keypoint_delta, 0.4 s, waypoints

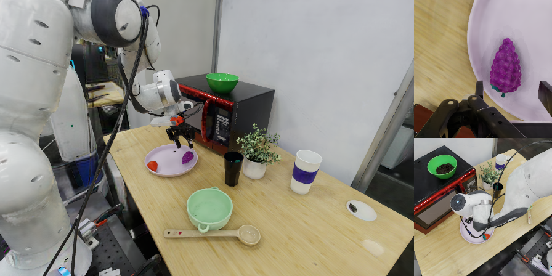R -96 525 830, 25 96 -13, -85 28 44, 66. Camera 598, 1 50 87, 100 -1 0

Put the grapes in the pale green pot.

R506517497496503506501500499
